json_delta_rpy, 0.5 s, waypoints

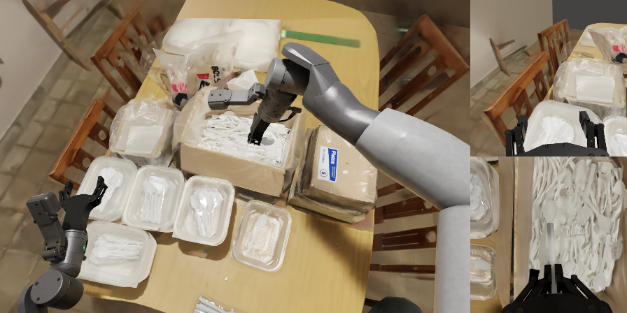R 550 -238 184, 10 20 -97, 89 -46 -1, 5. L 574 209 176, 95 -16 -25, -16 -99 2, 72. Camera 251 -87 803, 39 -14 -91, -33 -94 0

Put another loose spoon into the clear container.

{"right": {"position": {"x": -124.9, "y": 29.7, "z": 2.6}, "rotation": {"roll": 2.7, "pitch": -1.8, "yaw": 34.8}, "grip": 0.00}}
